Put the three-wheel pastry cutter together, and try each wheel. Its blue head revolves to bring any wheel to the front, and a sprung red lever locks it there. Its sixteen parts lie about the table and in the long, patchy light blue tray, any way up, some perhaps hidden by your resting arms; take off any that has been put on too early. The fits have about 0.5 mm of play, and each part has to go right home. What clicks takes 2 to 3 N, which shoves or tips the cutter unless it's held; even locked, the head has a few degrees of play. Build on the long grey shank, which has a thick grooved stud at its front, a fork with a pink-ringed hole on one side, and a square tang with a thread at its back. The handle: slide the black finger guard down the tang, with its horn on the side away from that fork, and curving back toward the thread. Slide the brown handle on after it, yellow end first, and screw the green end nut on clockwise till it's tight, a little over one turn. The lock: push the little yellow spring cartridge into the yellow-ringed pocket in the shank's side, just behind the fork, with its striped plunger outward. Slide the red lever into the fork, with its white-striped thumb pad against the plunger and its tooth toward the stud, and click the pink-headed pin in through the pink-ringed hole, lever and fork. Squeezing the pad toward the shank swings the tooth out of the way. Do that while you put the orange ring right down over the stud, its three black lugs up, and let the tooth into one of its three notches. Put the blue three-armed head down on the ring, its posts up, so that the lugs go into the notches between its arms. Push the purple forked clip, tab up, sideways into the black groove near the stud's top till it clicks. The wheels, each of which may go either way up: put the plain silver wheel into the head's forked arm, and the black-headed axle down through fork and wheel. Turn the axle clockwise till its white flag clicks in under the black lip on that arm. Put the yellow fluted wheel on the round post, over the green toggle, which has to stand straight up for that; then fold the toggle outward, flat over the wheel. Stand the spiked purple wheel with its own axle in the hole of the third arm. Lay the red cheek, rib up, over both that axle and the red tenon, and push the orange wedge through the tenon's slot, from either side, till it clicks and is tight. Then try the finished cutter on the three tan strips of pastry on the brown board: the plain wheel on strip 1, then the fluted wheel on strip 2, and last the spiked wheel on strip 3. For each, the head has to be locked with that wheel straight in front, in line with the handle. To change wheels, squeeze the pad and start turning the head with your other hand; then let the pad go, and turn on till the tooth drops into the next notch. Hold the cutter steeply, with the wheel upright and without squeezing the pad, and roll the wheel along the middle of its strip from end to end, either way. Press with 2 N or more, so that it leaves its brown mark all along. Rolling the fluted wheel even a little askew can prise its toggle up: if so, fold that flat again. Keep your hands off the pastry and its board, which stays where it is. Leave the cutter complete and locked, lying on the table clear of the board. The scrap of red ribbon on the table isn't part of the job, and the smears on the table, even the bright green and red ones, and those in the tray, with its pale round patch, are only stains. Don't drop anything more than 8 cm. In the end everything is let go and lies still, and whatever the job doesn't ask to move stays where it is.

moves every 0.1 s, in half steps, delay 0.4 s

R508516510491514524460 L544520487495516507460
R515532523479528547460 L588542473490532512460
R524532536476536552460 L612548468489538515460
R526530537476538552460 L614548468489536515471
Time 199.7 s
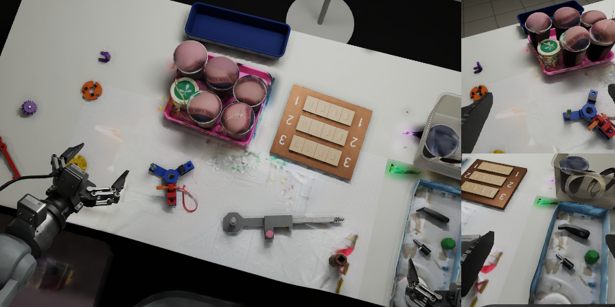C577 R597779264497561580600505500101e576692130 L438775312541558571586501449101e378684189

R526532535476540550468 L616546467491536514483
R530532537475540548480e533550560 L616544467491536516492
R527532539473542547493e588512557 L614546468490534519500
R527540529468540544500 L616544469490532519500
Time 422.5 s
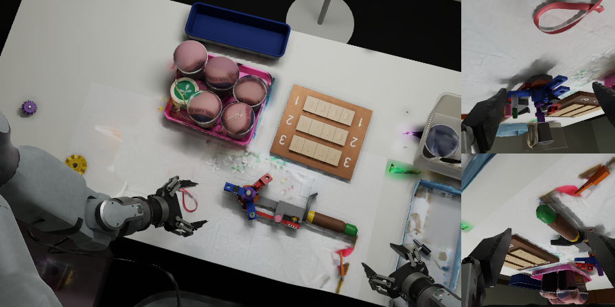C577 R579805263475581553409499458073e634670189 L480814294566569531461496592079e402677295

R574570415491572496500 L500498510
R541550452495542497500 L503500503
R512520481498510498500 Le494502491
R509500502 Le494502491
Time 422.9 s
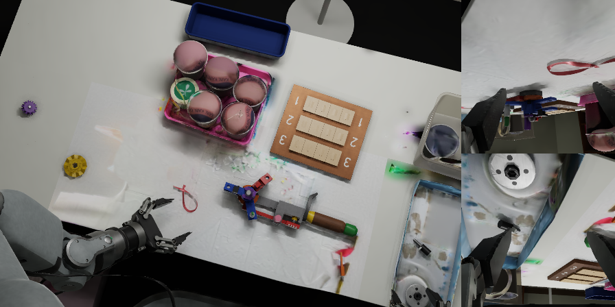C577 R596809244504586552400499509073e634667185 L472819289566564539449501586079e395687285

R505498503
R503498503
R503498503
R503498503
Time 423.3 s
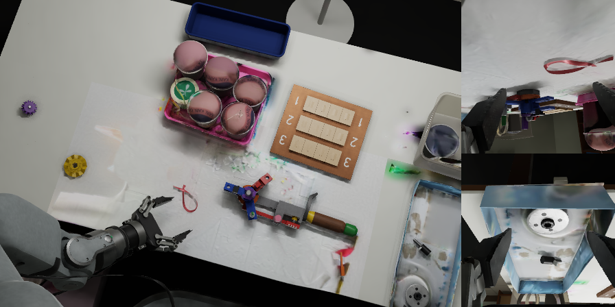C577 R600816237514587548404501527073e633672185 L472819290566564540448501585079e393687282

R503498503
R503498503
R503500503
R501500504
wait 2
R503516514
R505528523
R506530527
R507516515
R504514511
R504518509
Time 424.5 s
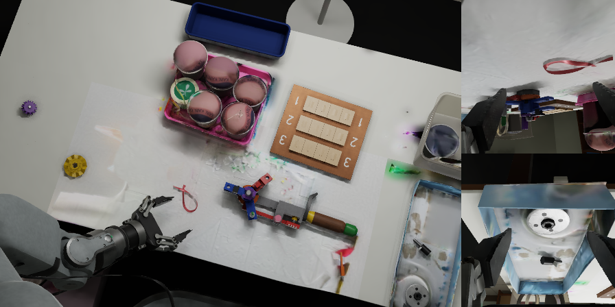C577 R600818239514587548404500527073e632674186 L472819290566564539448501586079e392687282

R502518512
R506514509
R504514509498500502500
R504510507
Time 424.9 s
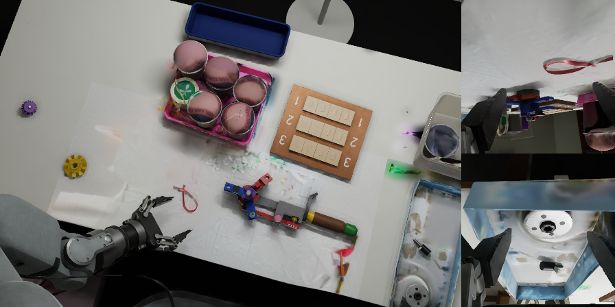C577 R601822242514586548404501527073e631678187 L472819290566564539448501586079e392687282

R506508507
R503508503
R501508504
R501506504
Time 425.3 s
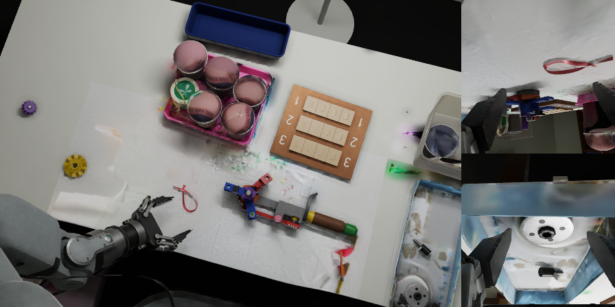C577 R602824244513587548404500527073e631680188 L472819290566564539448501586079e392687282

R501504504
hold
hold
hold
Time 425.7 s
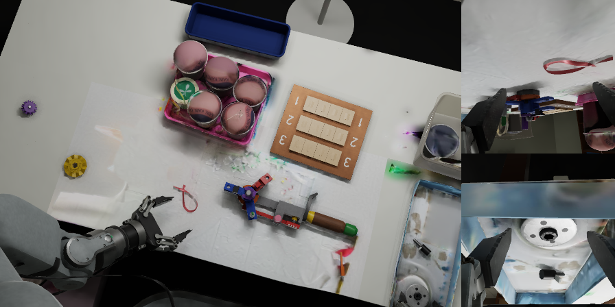C577 R602825244513587548404500527073e630680188 L472819290566564539448501586079e392687282

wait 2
R500500500500500500460
R500500500500500500460
R500500500500500500460
R500500500500500500460
R500500500500500500460
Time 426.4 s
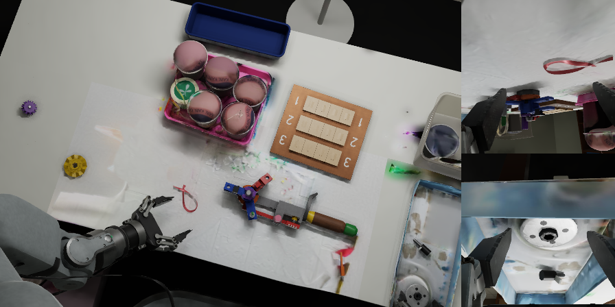C577 R602826245513587548404500527059e630681188 L472819290566564539448501586079e392687282

R500500500500500500460
hold
hold
hold
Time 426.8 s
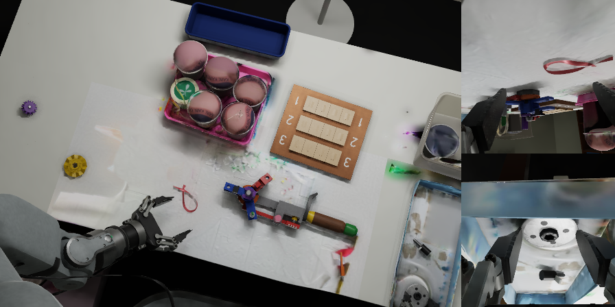C577 R602826245513587548404500527053e631679188 L472819290566564539448501586079e392687282

hold
R500462500
R500424500
R478410513500494500490
R452416526498486500490
R415432545496476501490
R398446558496468501490
R378458569497464503490
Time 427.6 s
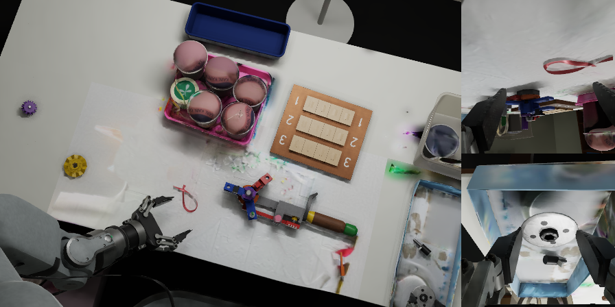C577 R602815244513587547403501525053e633674187 L472819290566564539448501586079e392687282

R378466571497466503490
R375476574498468502490e481566528
R378482573500468500490e476576532
R379488567500468502490
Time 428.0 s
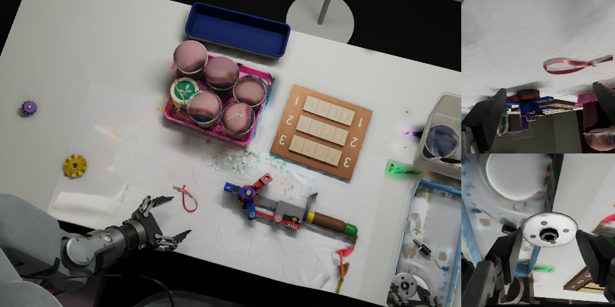C577 R584805253504590544400502504053e633673189 L472819290566564539448501586079e392687282

R381492566500468502490
R384494572500468502490
R386496571500468502490
R386498569502468502490
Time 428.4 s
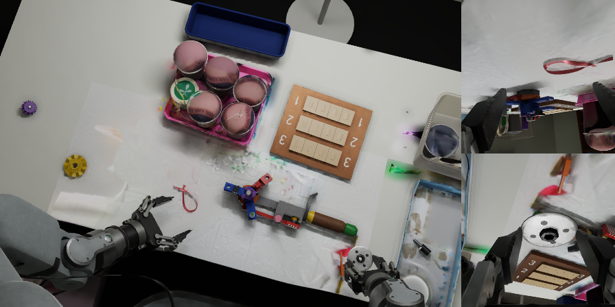C577 R559801266493591542402501481053e629686197 L472819290566564539448501586079e392687282

R387502567502468500490
R387506565502468502490
R387506567504468501490
R389514566504468501490e440508621
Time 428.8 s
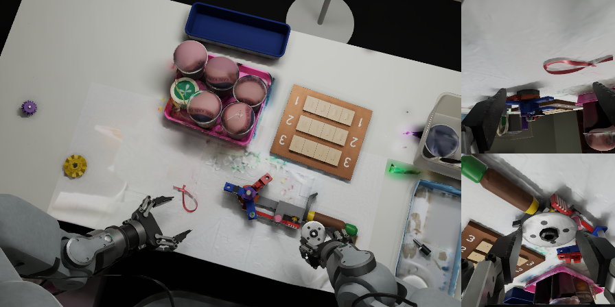C577 R532801281481590538410499456053e619700213 L472819290566564539448501586079e392687282

R387520567504468501490e436494632
R400534568506466501490
R405544563507466503490
R423558553506470501490
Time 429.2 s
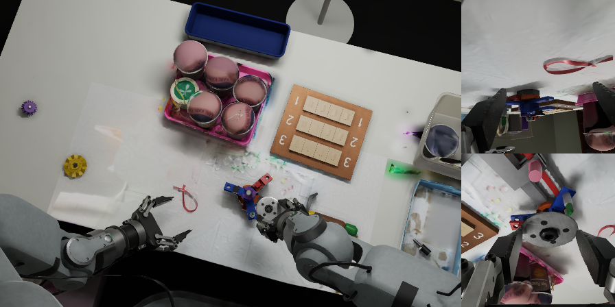C577 R510802292471589535421498439053e608706230 L472819290566564539448501586079e392687282

R433564551506474501490e421486580
R471572529504484499490e444492553
R512574516503494495490
R522552499
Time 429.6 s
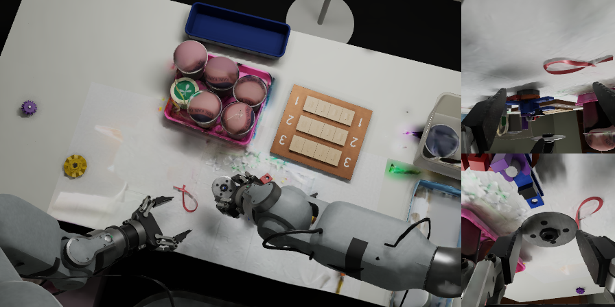C577 R489808304460587530438499421053e594706250 L472819290566564539448501586079e392687282

R507522494
R497502497
hold
hold
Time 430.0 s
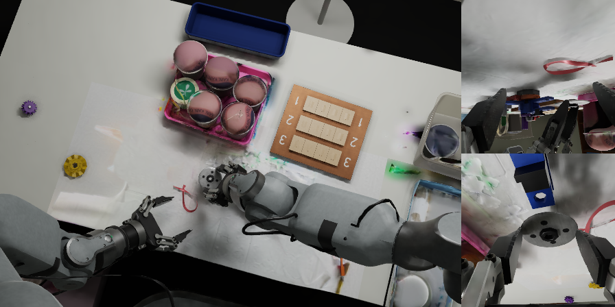C577 R486821308459586529444501417053e586706258 L472819290566564539448501586079e392687282

R507498494498500498490
R514496491
R511496494498500498490
R511496496
R509496496
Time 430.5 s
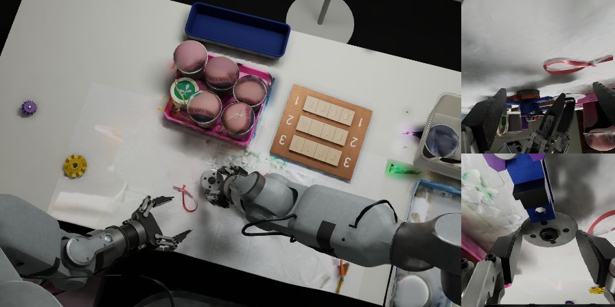C577 R486821308459587528444500417053e586706257 L472819290566564539448501586079e392687282

R511498496
R511500496e508488507
R513500493e508486509
R516500497
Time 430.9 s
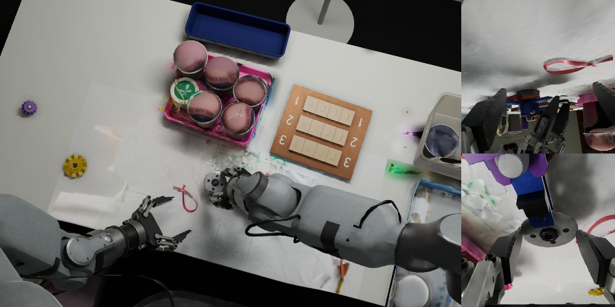C577 R489820307460587527444500417053e587705257 L472819290566564539448501586079e392687282

R507500496
hold
hold
hold
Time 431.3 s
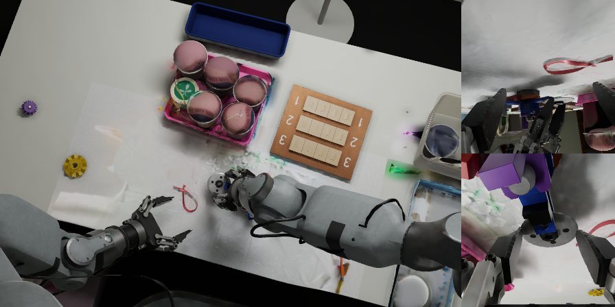C577 R491820306460587527444500417053e589703258 L472819290566564539448501586079e392687282

hold
R502500500
R506498499
R510498498
R512500498
R512500498
R512500498
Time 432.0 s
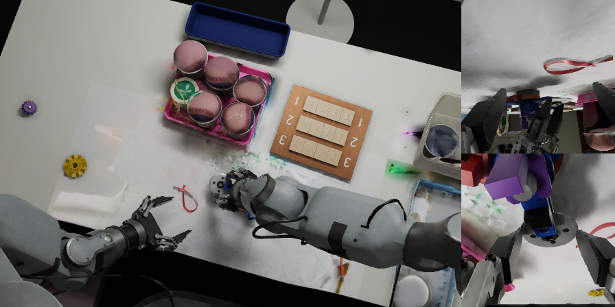C577 R492820305460587527444500417053e590703257 L472819290566564539448501586079e392687282

R512500498
R511500496
R511500496e507488505
R511500496e506488507
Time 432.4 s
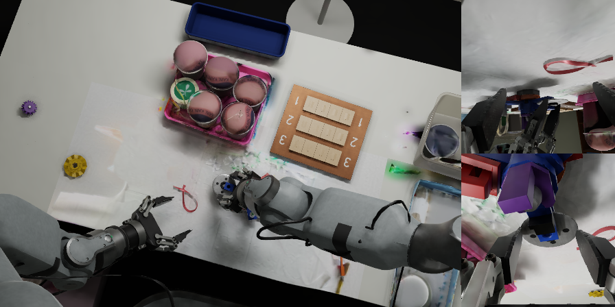C577 R494820305460587527443500418053e591702257 L472819290566564539448501586079e392687282

R510500498
R506500499
hold
hold
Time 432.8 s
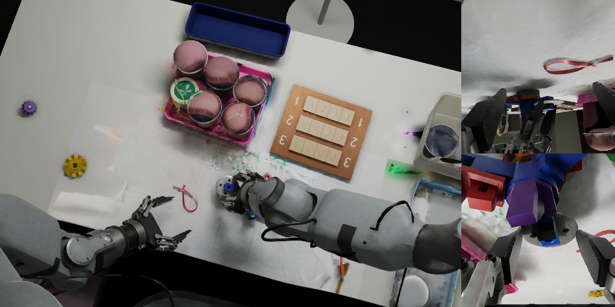C577 R496820304459587527444500417053e592701257 L472819290566564539448501586079e392687282

hold
R502500502500500498514
R500500502500500498511
R500500500500500500509
hold
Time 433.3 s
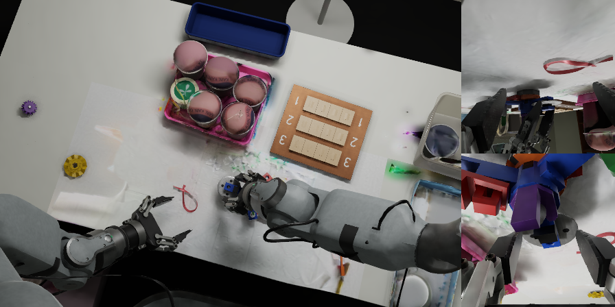C577 R496820304460587527444500417054e593701257 L472819290566564539448501586079e392687282

hold
hold
hold
hold
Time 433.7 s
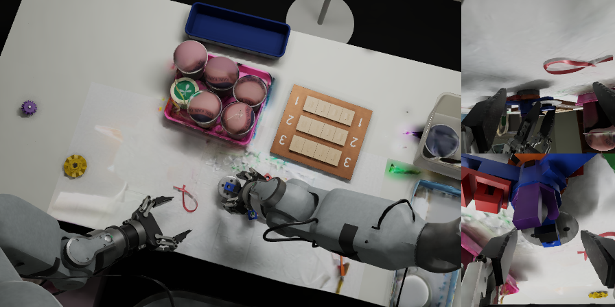C577 R496820304460587527443500417063e594700257 L472819290566564539448501586079e392687282

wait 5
R516464490
R535430480
R555410480502502502468
R559408479505504503468
R587426467504504501476
R604440462503504503493e591426438
R622462458503504503500e586426424
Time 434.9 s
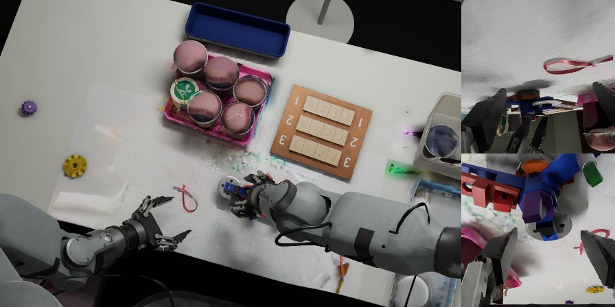C577 R503810301460587528443500418055e603694253 L472819290566564539448501586079e392687282

R628474457502504502500
R629486454502504502500
R628490459
R630496458500506500500
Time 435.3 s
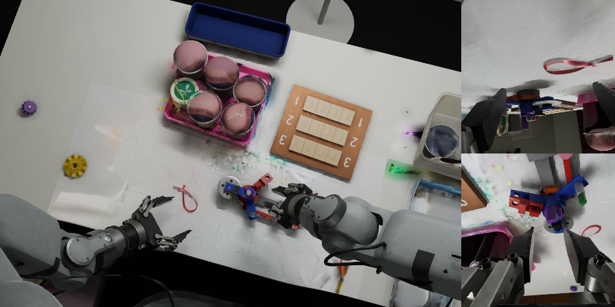C577 R524798294459585532440501420031e620682241 L472819290566564539448501586079e392687282

R631498462502506502500e535456396
R633500460502506502500e527462396
R639504460502506500500
R635504463502506502500
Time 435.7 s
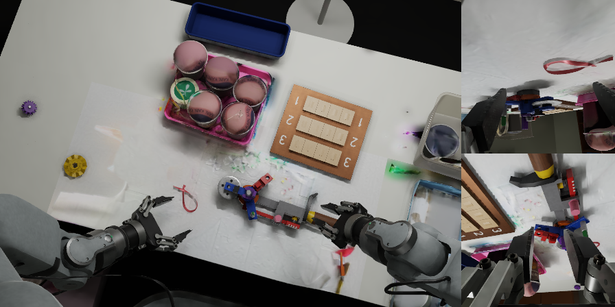C577 R549796285458585534438501421031e632670223 L472819290566564539448501586079e392687282

R637510461502506502500
R643518460502506500500
R643524460502506500500
R634544459500506500500
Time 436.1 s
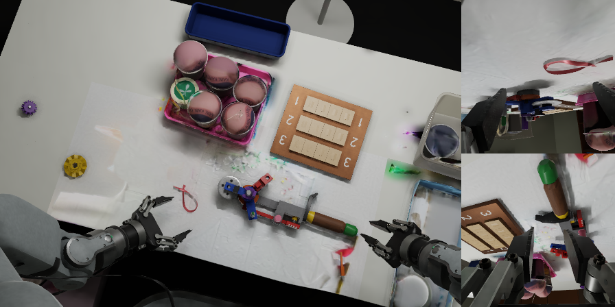C577 R577795276456582537436501423031e636661204 L472819290566564539448501586079e392687282

R625560461500506498500e496526501
R602588468500506500500e494554528
R586606474502508502500
R553572481
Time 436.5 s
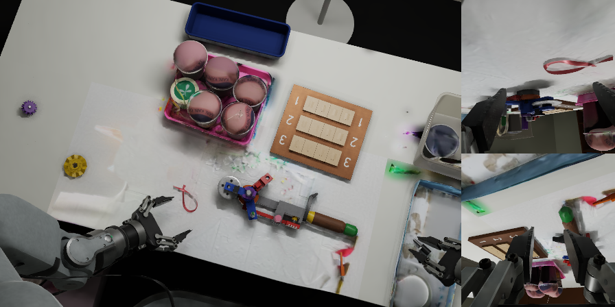C577 R599799270456580540434501425031e636661198 L472819290566564539448501586079e392687282

R534530485
R510502500
hold
hold
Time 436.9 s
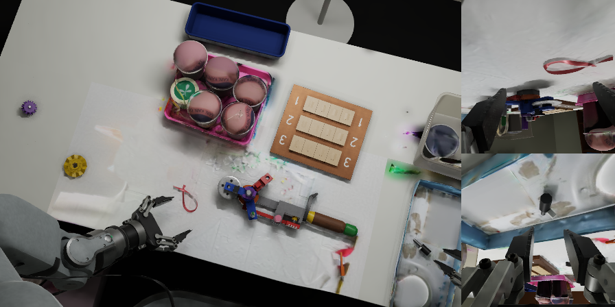C577 R614815264456580542432501427031e635668202 L472819290566564539448501586079e392687282

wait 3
R485516515487506486500
R467534527474510475500
R445530538485504485500
R454532532495502495500
R490528510
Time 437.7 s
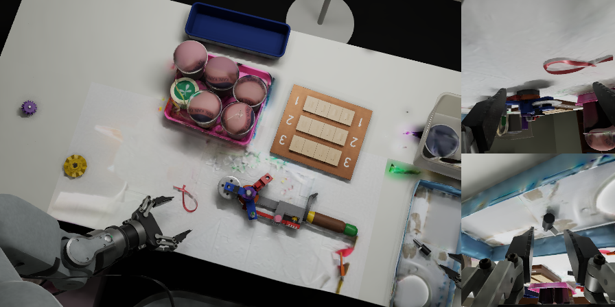C577 R617818263463584539429501429031e635670205 L472819290566564539448501586079e392687282

R498518502
R506506501500500500469
R502502502500500500469
R502500500500500500480
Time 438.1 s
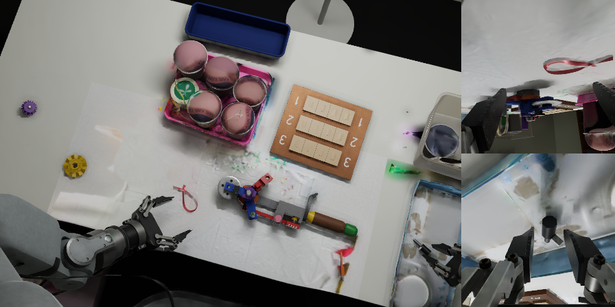C577 R608824270469589533428501431031e634672209 L472819290566564539448501586079e392687282

R502500500500500500488
R502500500500500500488
R502500500500500500488
hold
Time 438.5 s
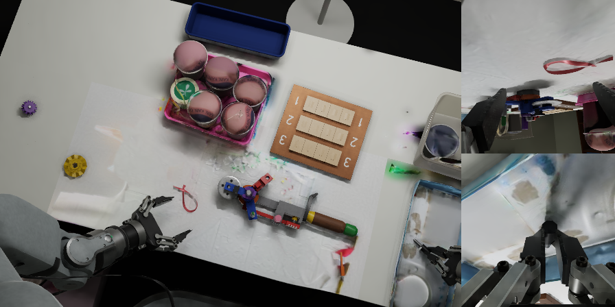C577 R608824270469589533428501431013e634671209 L472819290566564539448501586079e392687282

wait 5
R500462500
R500422500
R478404513493510508490
R448408523487520517490
R412420537477536527490
R394432541468550533490
R373448547467550536490
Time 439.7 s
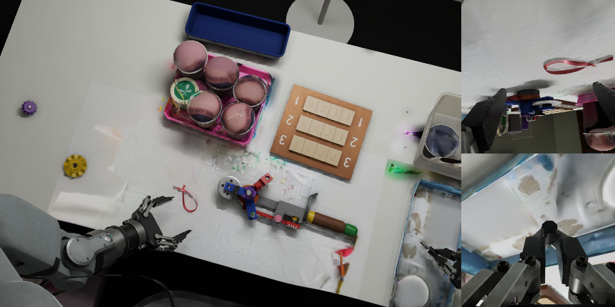C577 R609814268470590531425498433013e635667205 L472819290566564539448501586079e392687282

R371462546464550534490e493534532
R368476542460548531490e487546544
R366486541458550531490
R364492541455548528490
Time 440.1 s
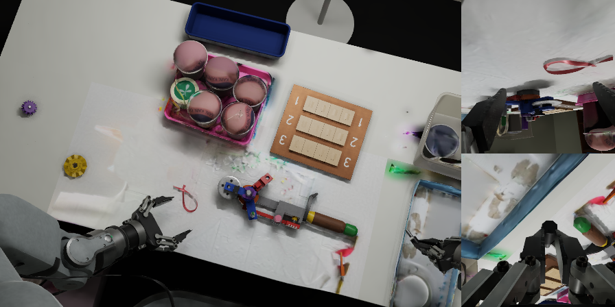C577 R590800275459588524412469465013e636664205 L472819290566564539448501586079e392687282

R371500538452546524490
R369498540452544524490
R373498539450546523490
R373498539445544520490
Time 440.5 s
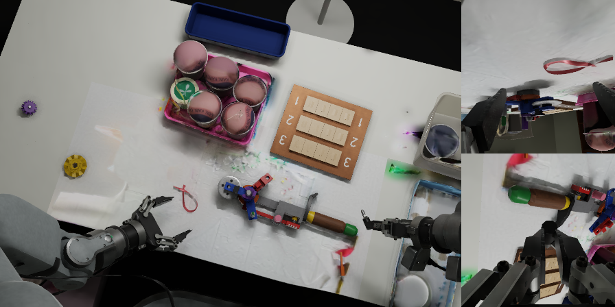C577 R563797283447584515417445513013e632673215 L472819290566564539448501586079e392687282

R374496541445542520490
R376496543445542518490
R382498541442540514490
R387502534439538513490
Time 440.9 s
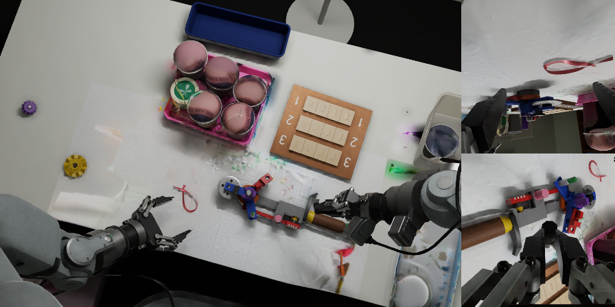C577 R536796291436577504440447559013e624684230 L472819290566564539448501586079e392687282

R395506537439536511490e416566546
R420522529449530509490e418564530
R434530524459526509490
R472554512476514503490
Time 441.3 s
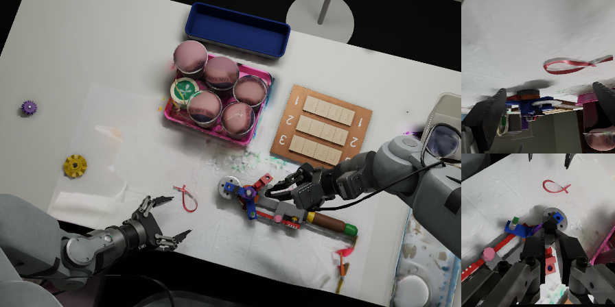C577 R511794299426567493468474591013e611694244 L472819290566564539448501586079e392687282

R491568506492504500490
R504546501
R505520497
hold
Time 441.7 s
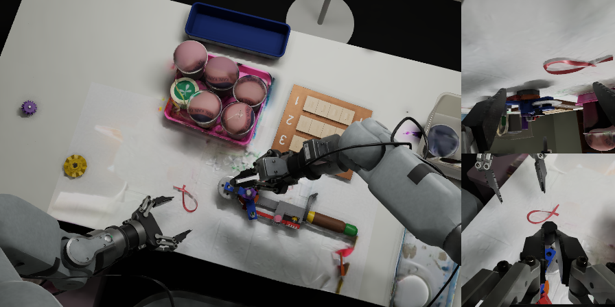C577 R497800303421560487485501599013e597704250 L472819290566564539448501586079e392687282

hold
R497498497
R497498497
hold
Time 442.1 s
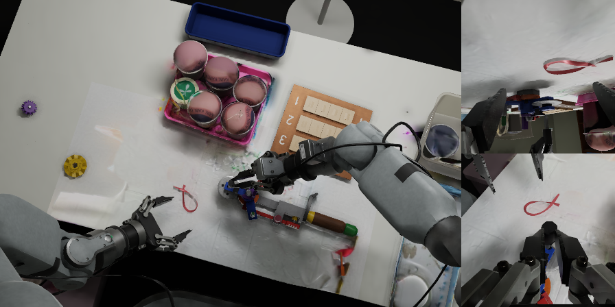C577 R498806304422561487486502599013e592707251 L472819290566564539448501586079e392687282

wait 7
R497504503500504500490
R493508504500506498490
R490512502500508498490
R494508499
R500506498
R502504502
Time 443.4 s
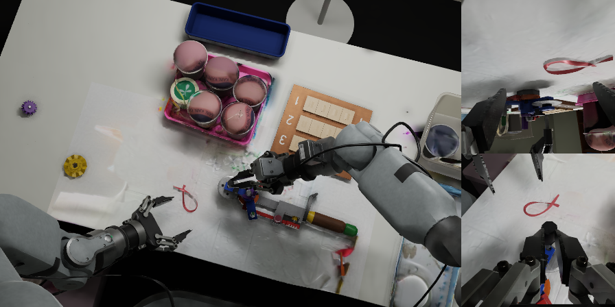C577 R497806304422561489488502599013e592707251 L472819290566564539448501586079e392687282

R502504502
hold
hold
hold
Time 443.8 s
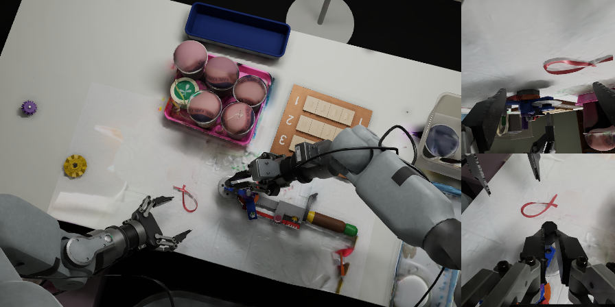C577 R496807304422561490489502599013e592708251 L472819290566564539448501586079e392687282

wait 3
R500502500
R500506498
R500510498
R500514498
R500516498
R502516498
R502516498
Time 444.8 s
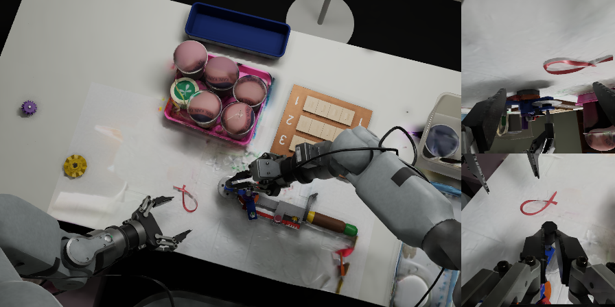C577 R496808304422561490489502599013e591708251 L472819290566564539448501586079e392687282

R502516498
R501514496
R501512496
R501508496
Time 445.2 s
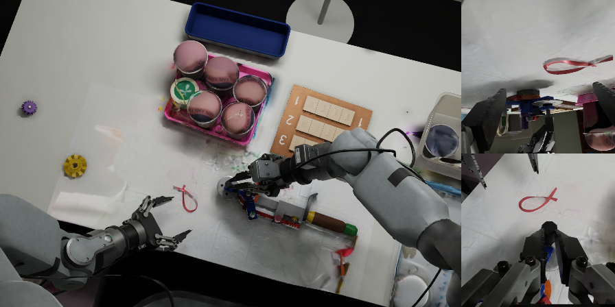C577 R496811304422561491490502599013e589710251 L472819290566564539448501586079e392687282

R501508496
R501508496
R501508496
R500500500
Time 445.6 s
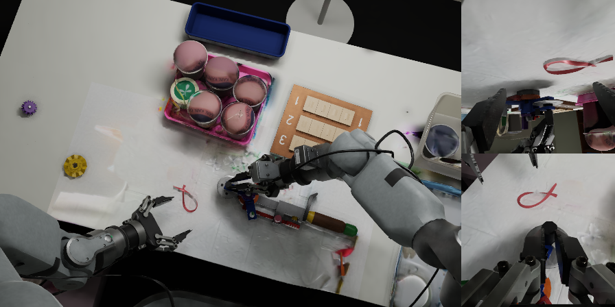C577 R496813304422561491490502599013e587710251 L472819290566564539448501586079e392687282

hold
hold
hold
hold
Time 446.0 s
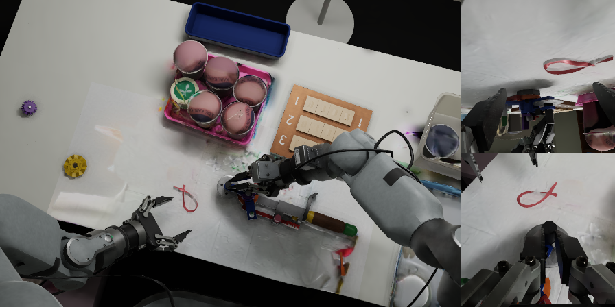C577 R496813305421561491489502599013e587711251 L472819290566564539448501586079e392687282

R500500500500516500490
R500500500500530500490
R498498490500536502490
R496498489500536502490
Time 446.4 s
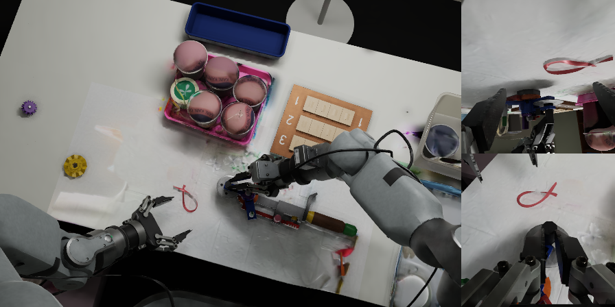C577 R496814305421561492492502600013e589711249 L472819290566564539448501586079e392687282

R496498489498536502490
R496498489498534502490
R496498489498534502490
R496500489498536502490
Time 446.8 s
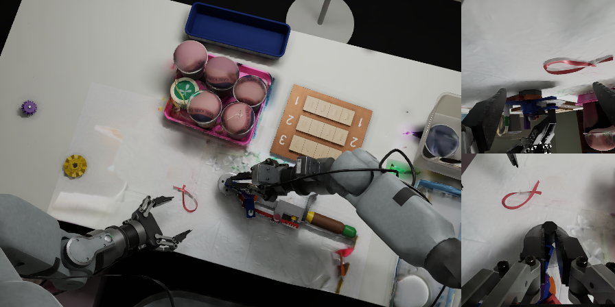C577 R497814306422561511514500599013e595712241 L472819290566564539448501586079e392687282

R496500491498536502490e508522433
R496498491498536500490e500524433
R496498491498538500490
R496498491498538502490
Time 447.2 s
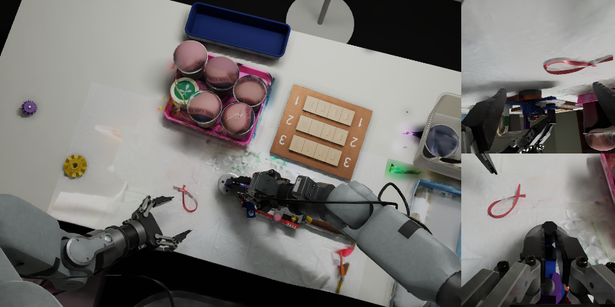C577 R497814306428561533542501591013e600715228 L472819290566564539448501586079e392687282

R496500491498536502490
R496500493498536502490
R496500493498536502490
R496500493498538502490
